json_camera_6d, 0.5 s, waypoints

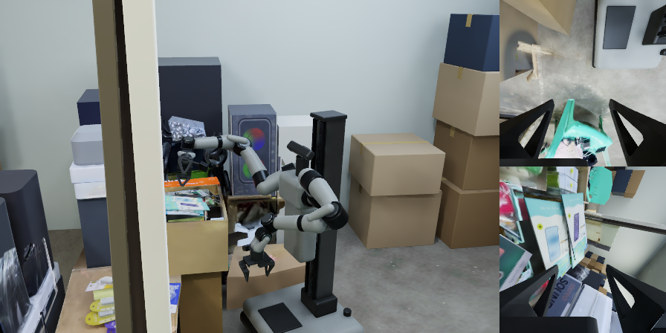R -301 53 1984, 0 71 -71, 19 -69 -69, 80. L 30 459 1838, 1 93 36, 91 -15 38, 90. Base. Camera 1088, 0 -94 -34
{"right": {"position": [-0.301, 0.053, 1.984], "rotation": [0.981, 0.133, 0.140, 0.193, -0.695, -0.693], "gripper": 0.080}, "left": {"position": [0.030, 0.459, 1.838], "rotation": [-0.406, -0.328, 0.853, 0.914, -0.152, 0.376], "gripper": 0.090}, "base": [0.000, 0.000, 0.000]}

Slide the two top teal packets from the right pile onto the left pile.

{"done": true}
